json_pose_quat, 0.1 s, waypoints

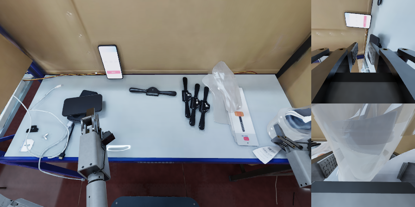R 444 -477 48, 99 -7 -15, -7 -100 1, 79. L 445 190 109, 91 33 -25, -23 -9 -97, 25. Camera 232 -21 545, 51 2 -86, 1 -100 -2
{"right": {"position": [0.444, -0.477, 0.048], "rotation": [0.027, 0.756, -0.025, 0.653], "gripper": 0.079}, "left": {"position": [0.445, 0.190, 0.109], "rotation": [0.503, -0.647, 0.451, -0.353], "gripper": 0.025}}

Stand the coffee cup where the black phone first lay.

{"right": {"position": [0.343, -0.471, 0.059], "rotation": [0.026, 0.735, -0.026, 0.677], "gripper": 0.080}, "left": {"position": [0.445, 0.191, 0.107], "rotation": [0.505, -0.646, 0.450, -0.355], "gripper": 0.027}}
